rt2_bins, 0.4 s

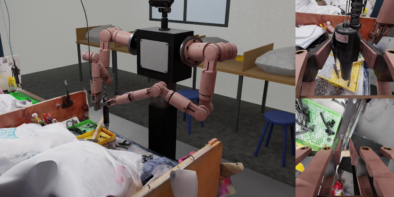R 284 -321 130, 7 3 -100, -93 -37 -7, 14. L 389 -94 256, 30 -89 -34, -95 -33 0, 52. Base. Camera 1339 1169 852, -67 -66 -34, -70 72 0

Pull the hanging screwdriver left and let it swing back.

0 128 128 128 128 128 128 208 128 184 128 128 127 128 220 128 128 128
